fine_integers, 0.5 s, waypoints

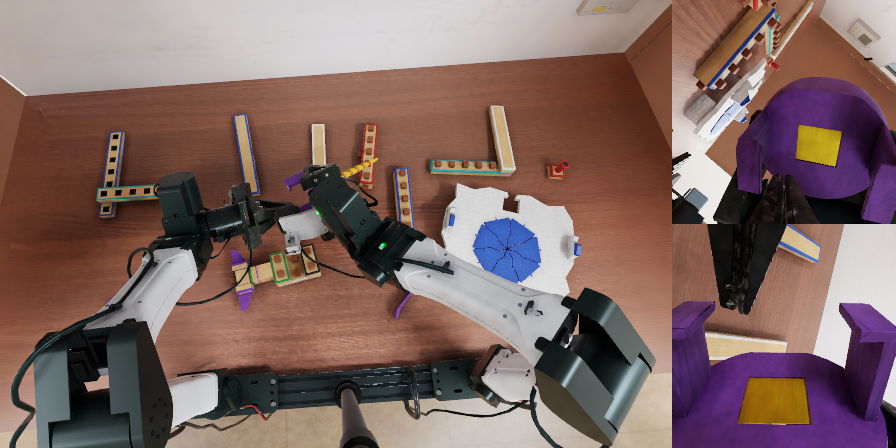R 354 50 168, 73 37 -57, 53 22 82, 85. L 326 108 159, 30 -92 -24, 64 1 77, 0. Camera 72 31 786, 32 -2 -95, -7 -100 0
35366,5028,16750,13200,20428,10980,8503,32627,10800,15870,16038,8528,-2454,0

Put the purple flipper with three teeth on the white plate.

33147,4981,17046,14451,21952,9234,4444,30233,13835,17766,17558,9338,-691,56
